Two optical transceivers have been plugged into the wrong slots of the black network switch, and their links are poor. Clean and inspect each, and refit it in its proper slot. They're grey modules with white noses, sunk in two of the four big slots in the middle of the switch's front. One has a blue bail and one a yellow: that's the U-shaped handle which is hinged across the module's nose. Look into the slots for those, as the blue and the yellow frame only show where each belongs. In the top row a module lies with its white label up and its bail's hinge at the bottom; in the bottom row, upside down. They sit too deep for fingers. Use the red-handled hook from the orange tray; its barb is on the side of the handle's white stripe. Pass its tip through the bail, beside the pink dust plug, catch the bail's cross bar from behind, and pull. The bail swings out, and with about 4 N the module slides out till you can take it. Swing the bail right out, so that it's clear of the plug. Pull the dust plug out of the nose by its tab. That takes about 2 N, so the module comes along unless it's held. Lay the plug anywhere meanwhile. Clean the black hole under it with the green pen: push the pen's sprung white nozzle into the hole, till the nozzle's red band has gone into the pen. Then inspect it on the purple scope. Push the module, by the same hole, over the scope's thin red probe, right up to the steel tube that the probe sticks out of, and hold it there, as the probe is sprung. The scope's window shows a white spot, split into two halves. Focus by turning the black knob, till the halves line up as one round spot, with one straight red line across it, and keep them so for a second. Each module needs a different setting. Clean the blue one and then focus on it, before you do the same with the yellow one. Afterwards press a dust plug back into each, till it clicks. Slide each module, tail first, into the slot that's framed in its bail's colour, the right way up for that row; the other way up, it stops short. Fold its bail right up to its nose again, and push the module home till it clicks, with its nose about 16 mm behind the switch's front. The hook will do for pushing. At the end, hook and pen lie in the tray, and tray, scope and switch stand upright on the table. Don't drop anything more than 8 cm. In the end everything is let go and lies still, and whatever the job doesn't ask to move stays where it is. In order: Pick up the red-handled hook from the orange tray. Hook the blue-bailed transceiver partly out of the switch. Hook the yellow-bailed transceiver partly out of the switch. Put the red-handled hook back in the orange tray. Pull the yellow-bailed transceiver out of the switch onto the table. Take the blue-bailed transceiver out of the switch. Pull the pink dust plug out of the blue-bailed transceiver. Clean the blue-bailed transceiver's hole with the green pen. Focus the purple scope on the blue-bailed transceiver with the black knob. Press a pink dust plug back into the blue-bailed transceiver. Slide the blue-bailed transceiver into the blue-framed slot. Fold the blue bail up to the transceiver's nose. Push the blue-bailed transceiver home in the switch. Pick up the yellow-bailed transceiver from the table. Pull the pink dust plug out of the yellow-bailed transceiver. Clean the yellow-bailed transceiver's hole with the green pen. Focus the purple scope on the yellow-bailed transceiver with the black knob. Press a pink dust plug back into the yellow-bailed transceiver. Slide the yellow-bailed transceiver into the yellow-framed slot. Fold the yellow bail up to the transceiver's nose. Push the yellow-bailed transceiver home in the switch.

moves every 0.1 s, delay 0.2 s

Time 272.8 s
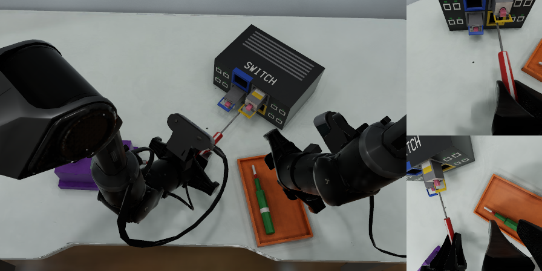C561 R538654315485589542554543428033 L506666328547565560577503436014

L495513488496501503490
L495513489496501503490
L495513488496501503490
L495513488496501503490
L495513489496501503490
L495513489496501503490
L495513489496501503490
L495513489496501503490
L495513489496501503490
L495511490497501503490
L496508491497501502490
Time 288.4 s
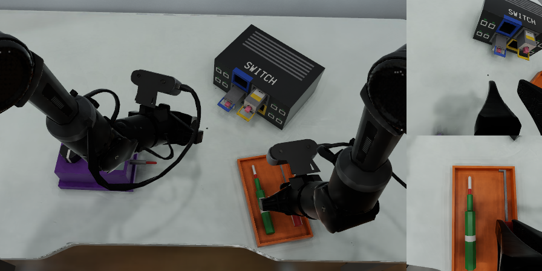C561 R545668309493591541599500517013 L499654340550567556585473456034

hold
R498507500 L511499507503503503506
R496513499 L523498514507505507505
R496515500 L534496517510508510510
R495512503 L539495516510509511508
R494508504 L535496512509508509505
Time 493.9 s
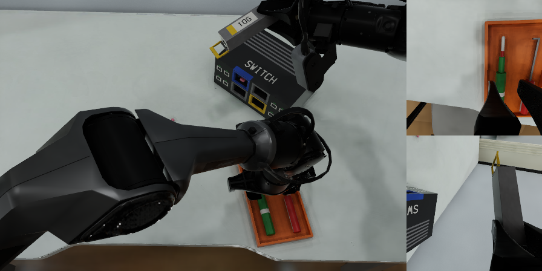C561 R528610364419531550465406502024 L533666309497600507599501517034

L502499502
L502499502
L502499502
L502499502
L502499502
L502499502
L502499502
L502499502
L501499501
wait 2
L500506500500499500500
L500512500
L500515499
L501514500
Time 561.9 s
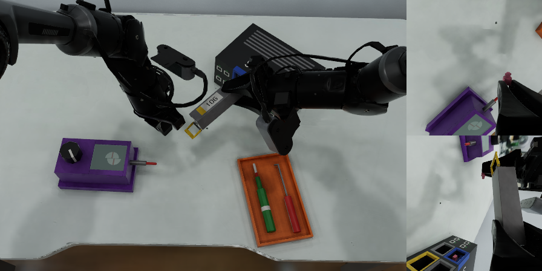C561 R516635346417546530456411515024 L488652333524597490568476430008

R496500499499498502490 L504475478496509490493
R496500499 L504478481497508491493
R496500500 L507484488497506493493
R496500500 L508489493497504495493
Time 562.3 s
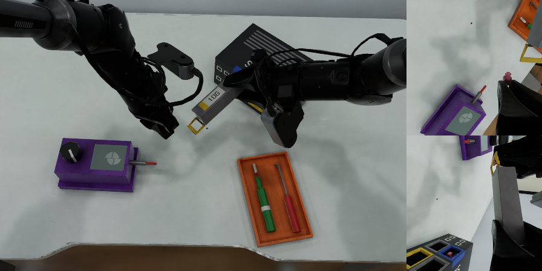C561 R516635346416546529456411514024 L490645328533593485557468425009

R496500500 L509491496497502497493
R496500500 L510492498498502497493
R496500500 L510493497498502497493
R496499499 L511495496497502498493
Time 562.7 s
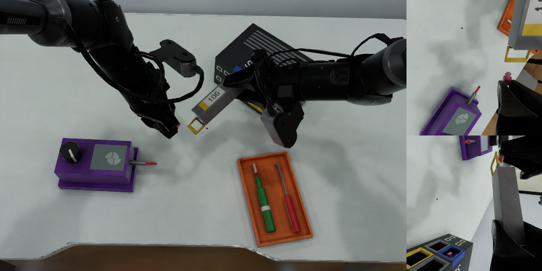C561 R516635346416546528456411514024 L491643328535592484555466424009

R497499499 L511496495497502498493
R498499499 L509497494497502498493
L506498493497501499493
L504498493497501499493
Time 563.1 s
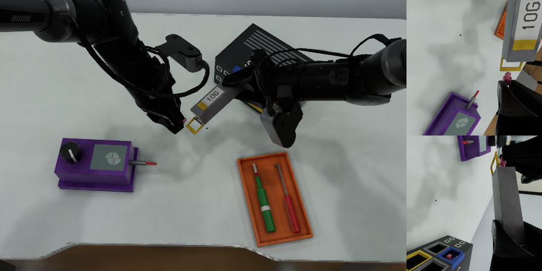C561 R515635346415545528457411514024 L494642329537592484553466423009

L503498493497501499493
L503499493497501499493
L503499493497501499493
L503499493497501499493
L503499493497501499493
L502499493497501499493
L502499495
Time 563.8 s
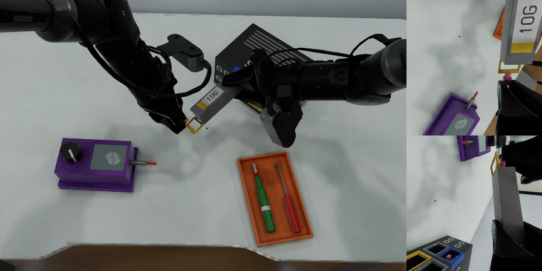C561 R515635346415545528457411514024 L495641328537591484553465423009

L501499496
L501499497
L501499498
L501499498
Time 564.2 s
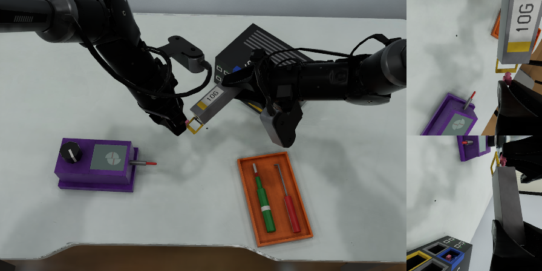C561 R515635346415545528457411514024 L495641327537591482552463423009

L501499498
L501499498
L501499498
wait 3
L502501501500498498493
L504503504501496496493
L503503504502496496492
L503505505502496497493
L503505506502497499492
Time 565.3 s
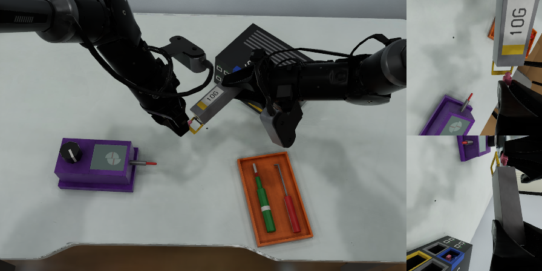C561 R515635346415545528457411514024 L497641327541589482552461424009

L503505506
L502504505
L501502505
L501501505
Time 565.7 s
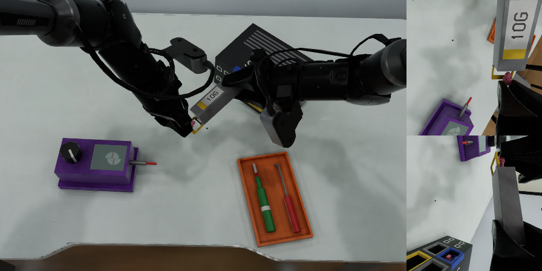C561 R515635346415545528457411514024 L498642327542589482552460425009

L500501505
L500501505
L500501505
L500501505
L500501505
L500501505
L500501505
L500501504
L500501503
hold
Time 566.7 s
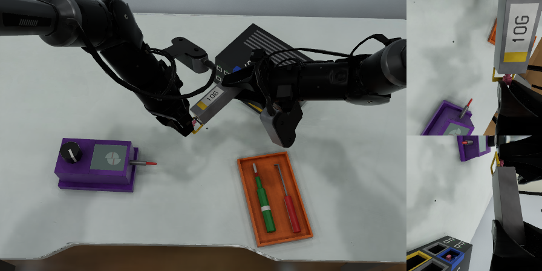C561 R515635346415545528457411514024 L498642328542589484553461424009

hold
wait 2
L502499500
L504499501
L505498503
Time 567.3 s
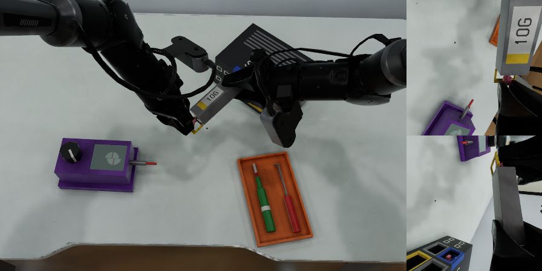C561 R515635346415545528457411514024 L498642329542589484553462425009

L505498505
L504498504
L505498504
R498500499 L506497505
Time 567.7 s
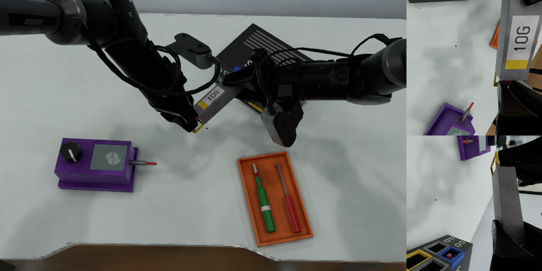C561 R516635346415545529457411514024 L500642330542589485554462425009

R498500498 L507496506
R498499498 L506496505
R497499498 L506496504
R496499497 L505496503
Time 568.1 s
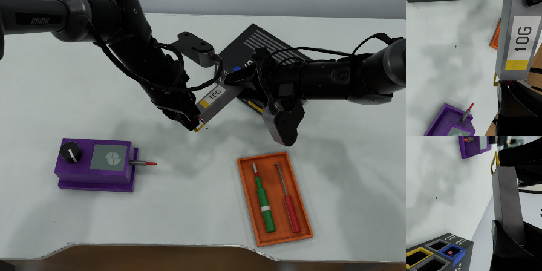C561 R516635347416545529457411514024 L500642331541590483554461425009

R496499497 L505496503
R496499496 L505496502
R496499497 L505496502
R496499496 L505496502
R496499496 L505496502
R496499497 L505496502
R496499497 L504496502
R496499496 L504496502
R496499497 L501498500
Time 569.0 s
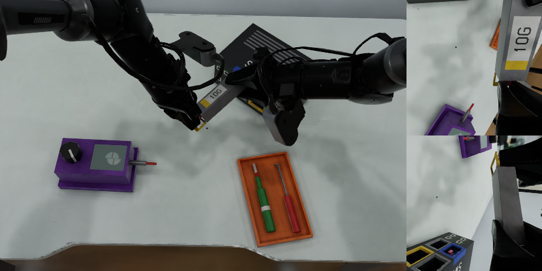C561 R516635347416545529457411514024 L501642331541590484554462425009

R496499497 L501498500
R496499497 L501498500
R496499497 L501498500
R496499497 L501498500
R497499497 L501498500
R497499497 L501498500
R497499497
R497499497
R497499497
R497499497 L499499500500500499514
R497499497 L497499500
R497499498 L497500500500499499510
R499500498 L497499501
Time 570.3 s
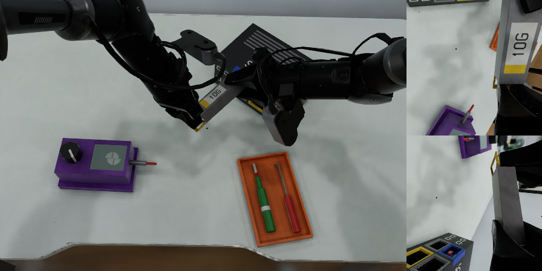C561 R516635347416545529457411514024 L501642331542589484553461425020

L497499502
L497499503
L497499503
L492496501
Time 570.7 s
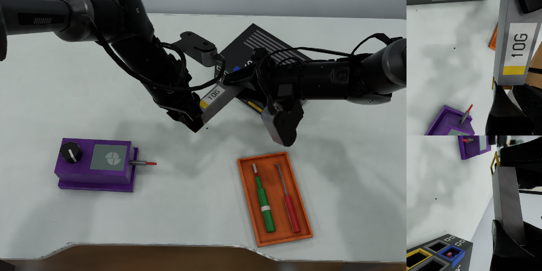C561 R516635347415545529457411514024 L501642331542589483553461425021

L487492498
L483488498
R503502501 L481486500500500501500
R504504500495503500490 L475487507505502504509
R504505498490505501490 L469488512510505507509
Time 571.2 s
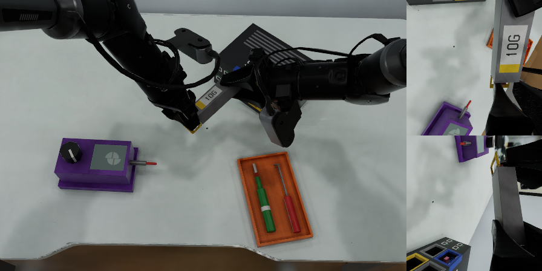C561 R514634346414544527458410513024 L499637331544589485554461425021

R504506495484507503490 L463486517515507511517
R505506495480509504490 L458486519517508513512
R505504498485507503490 L465493513512506511507
R505505498484508503490 L464493514512506512507
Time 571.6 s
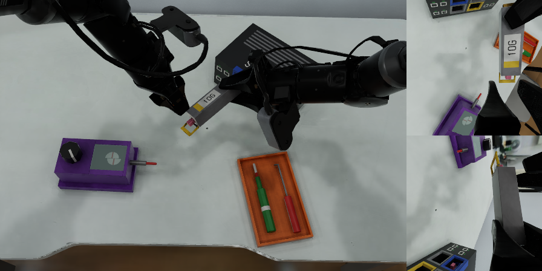C561 R514635343414544525463412528024 L492630336538592497552476418040

R505505497482508503490 L462491516513506513506
R505505498485507502490 L467494512510505511500
R505505497484508502490 L465496515512505512500
R505506496482509502490 L463499518514506513500
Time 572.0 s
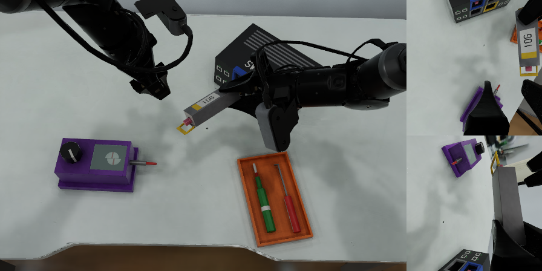C561 R513636341414545523469417546024 L484625342530595510548494413045

R506506495478510503490 L460501523516508515500
R506506495477511503490 L459503526518509516500
R506506495477511503490 L462507526517510516500
R506506495477511503490 L464511526517511516500
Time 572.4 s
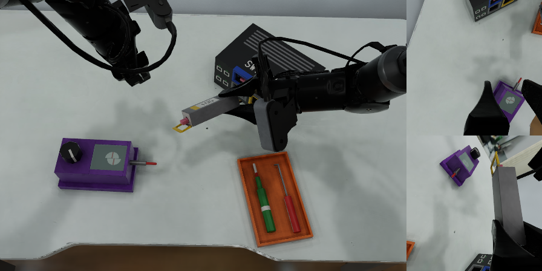C561 R513637338414546521477428565024 L476623349521595525542515410045

R506505495477512503490 L469512525517513515500
R506505495477512503490 L473512523517514515500
R506505495477512503490 L477512521516516514500
R505505495477511503490 L481513518515517513500
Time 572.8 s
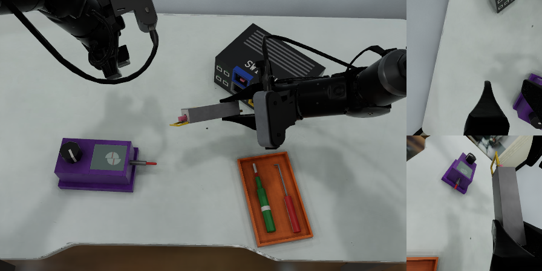C561 R513639335414547519489447584024 L468623358513589543527538412045

R505505495477511502490 L485514516513518512500
R505505495477511502490 L489515513512518512500
R506505494477512502490 L494515509512519511500
R506505494477512502490 L497515506511520510500
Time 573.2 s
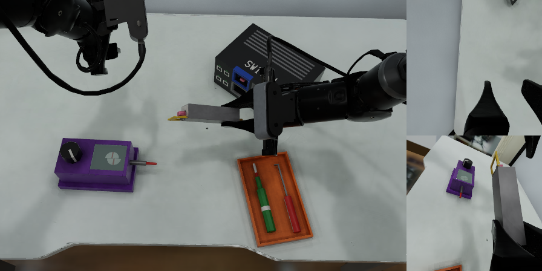C561 R513639332414548517502470595024 L466624364514581556507556417045

R506505494477512501490 L501515502510521508500
R505504495478511501490 L504515499510521507500
R506504495478511501490 L507516494509522506500
R506504495478512501490 L510517491508523506500
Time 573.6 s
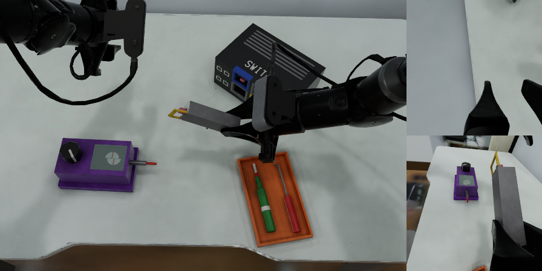C561 R514641329415550514514496599024 L468624367522573565486568428045

R506504495478512501490 L513517487507524504500
R506504495478512501490 L515517483506524504500
R506503496480511500490 L516518478505525502500
R505503497483509500490 L517518474504524501500
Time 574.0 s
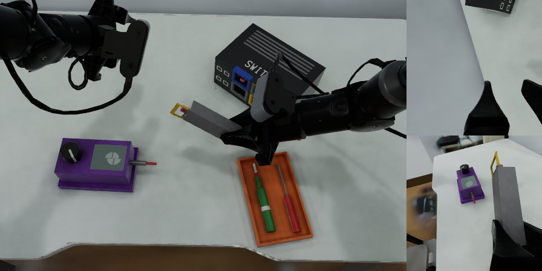C561 R514642326415551512527522594024 L473625365537566565467575443045

R505503500490506499490 L518518469503525500500
R505501502496503499490 L518518466502525500500
R505501503 L518518461501525499500
R505501504 L518518458500525498500
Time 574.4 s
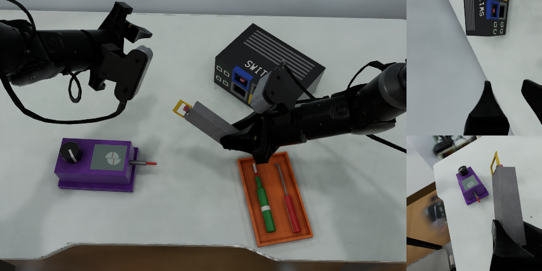C561 R514642325415552510533537587024 L481626358555560558456580458045

R505501504 L517517454499525497500
R505501504 L515515452498525496500
R505501504 L509514463498518498500
R505501505 L506513465497515498500
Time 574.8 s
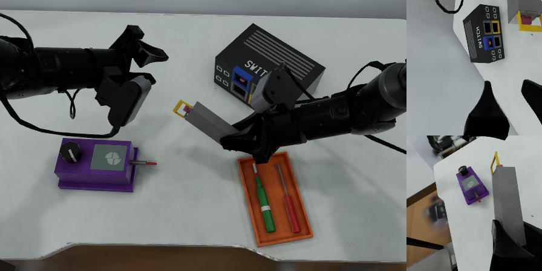C561 R514642324415552510533537587024 L488627346571555544452584473045

R505501505 L504513466496514498500
R505501505 L503513466496513498500
R505501505 L502513469496512498500
R505501505 L503515476496509499500
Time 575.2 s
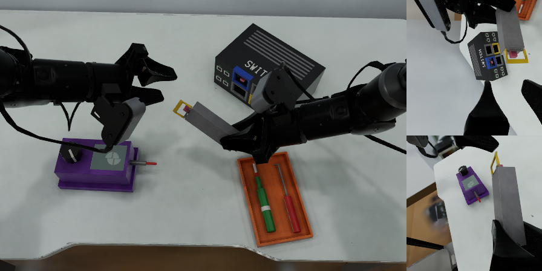C561 R514642324415552510533537587024 L491626337580551531453586482045

R504501504 L504516482496507500500
R503500503 L505517486496505501500
R503500503 L506516487496505501500
R503500503 L507515487496505501500
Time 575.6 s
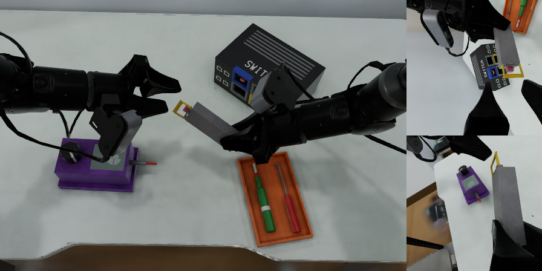C561 R514642324415552510533537587024 L493627334583549527453587483045

R503501503 L507513489497504500500
R503501503 L507513490497504500500
R503500503 L504512491497503501500
R503500503 L502511493497502501500
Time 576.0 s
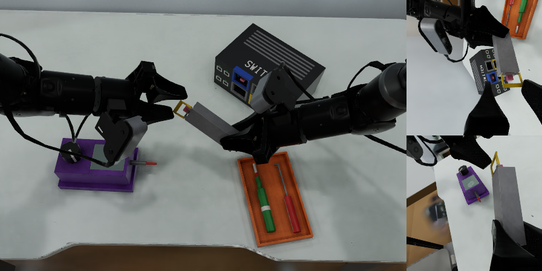C561 R514642324415552510533537587024 L496629332584549524453587484045

R503501503 L499510494497502501500
R502501503 L499510494497502501500
R502500503 L498511494497501501500
R502500503 L498511493497501501500
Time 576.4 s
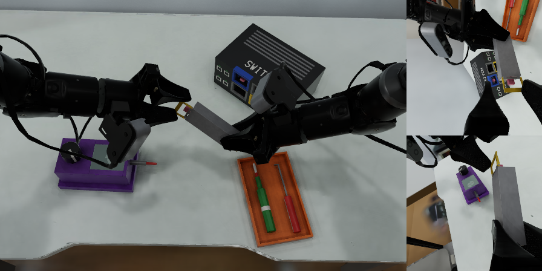C561 R514642324415552510533537587024 L496629332584549523454587485045

R502501503 L498511493497502501500
R502501503 L498511493497502501500
R502500503 L498511493497501501500
R502500503 L498511493497501502500
R502501503 L498511493497501502500
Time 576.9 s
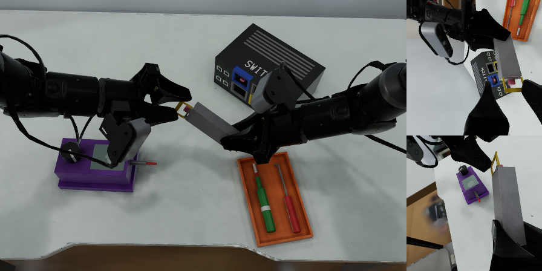C561 R514642324415552510533537587024 L497629332584548523454587485045

R502501503 L497511493497502502500
R502500503 L497511493497502502500
R502500503 L497511493497501502500
R502501503 L495508494497501501500
R502501503 L493505496498500501500
R502501503 L493505496
R502501503 L493506495
R502500503 L494506495
R502500503 L495506494
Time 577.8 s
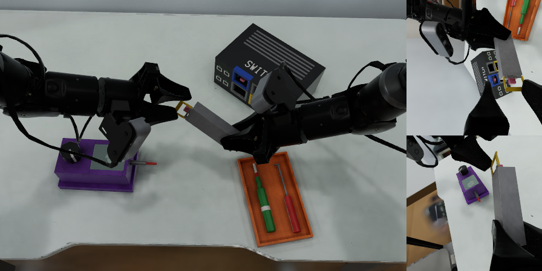C561 R514642324415552510533537587024 L496628332584548524454588485045

R502500502 L495507494497501501500
R502500502 L495507494497501501500
R502500502 L495507494497501501500
R501500502 L495507494497501501500
R501500502 L495507494497501501500
L495507494497501502500
L495507494497501502500
L496507494
L496507495
L496506495
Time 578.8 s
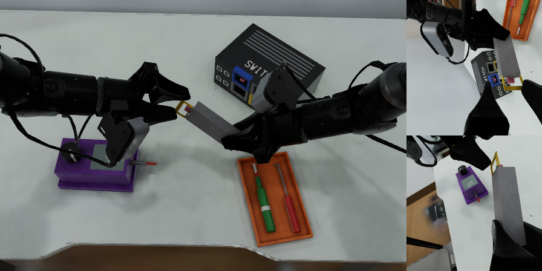C561 R515643325416553510533537587024 L496628332584548523454588485045

L496506496
L496506496
L496506495
L496506496
L496506496
L496506496
L496506496
L496506496
L496506496
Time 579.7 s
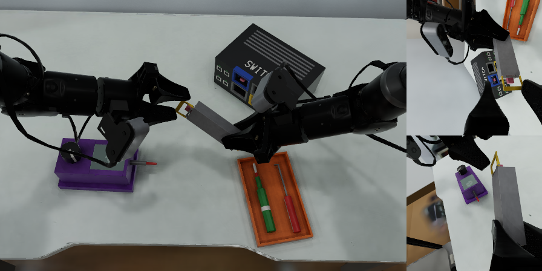C561 R515643325416553511534536587024 L496628332584548523454587485045

L497505497
L498504498
L499503499
L499503499
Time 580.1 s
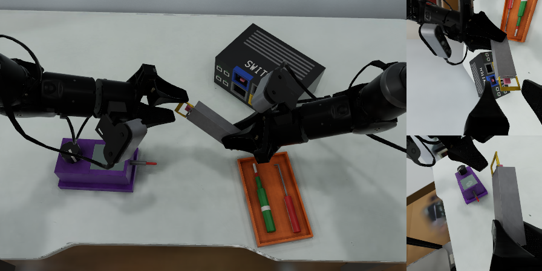C561 R515643325416553511534536587024 L495629331584549522453587484045

L499503499
L499503499
L499503499
L499503499
L499503499
L499503499
L499502500
L499502500
L499502500
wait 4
L501506500500500500505
L502510500499500499505
L508513501
L514512504
L514505505
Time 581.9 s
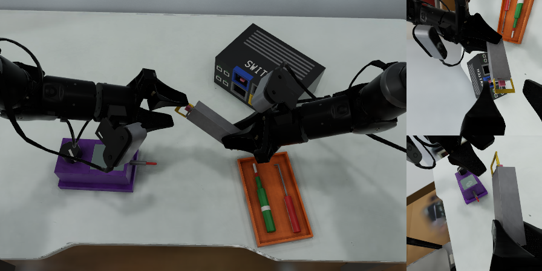C561 R515643325416553511534536587024 L495633330584551521452586482049

L517503506
L516503506
L516503506
L513502505
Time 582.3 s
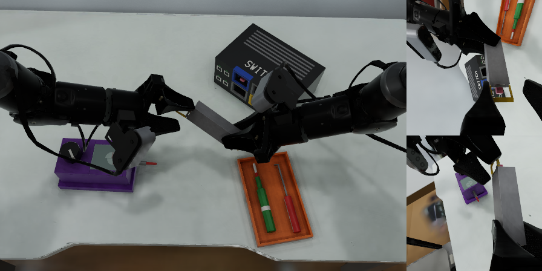C561 R515643325416553511534536587024 L499636331584550521453586481049

L511502505501501499495
L511502505501501499495
L512502505
L513502504
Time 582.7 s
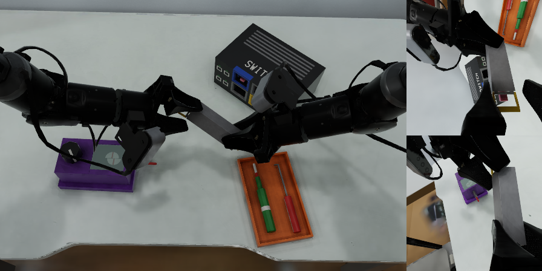C561 R515643325416553511534536587024 L501637332584550521453587482046

L512502504
L509501504
L506499504
L505498503
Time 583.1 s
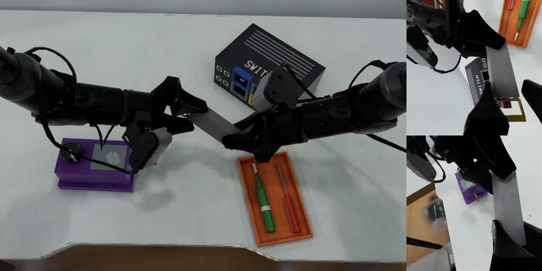C561 R515643325416553511534536587024 L503638332584550520453587482046

L505498503
L505498503
L505498503
L505498503
L505498502
L504499502
L502499501
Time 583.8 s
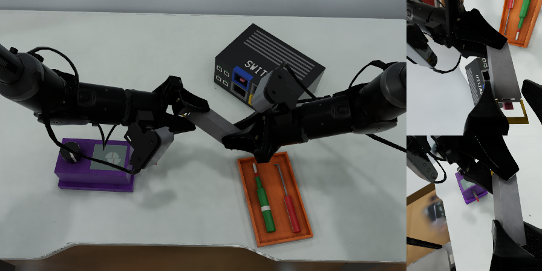C561 R515643325416553511534536587024 L504638333584549521453587482046

hold
hold
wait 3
L501500501501500500460
L501500500501500500460
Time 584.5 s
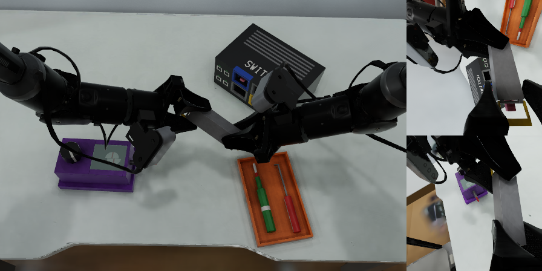C561 R515643325416553511534536587024 L505638333585549521454587482039

L501500500501500500469
L500501500500500501471
L499501500500500501471
L499501499500500501471
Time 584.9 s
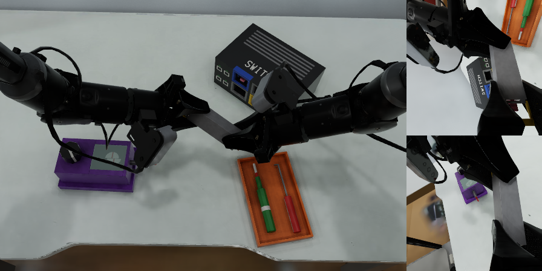C561 R515643325416553511534536587024 L505638333585549521454587483030

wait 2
R500500499500500500525
R500500499500500500525
R500500499500500500520
hold
R500501499 L501497499
R500501499 L501497499
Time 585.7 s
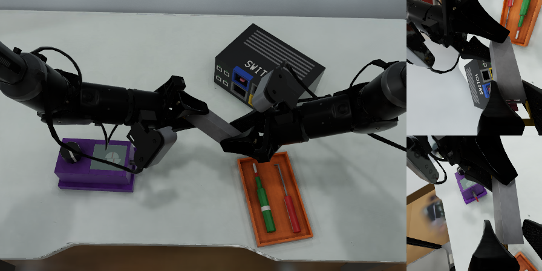C561 R515642325416553511534535587047 L504639333583551521452586482030

L501497499
R511495498 L502497499
R523488497 L501497499
R532483496 L501497499
R535483492 L501497500
R518487500500505501500 L504498502497496497490
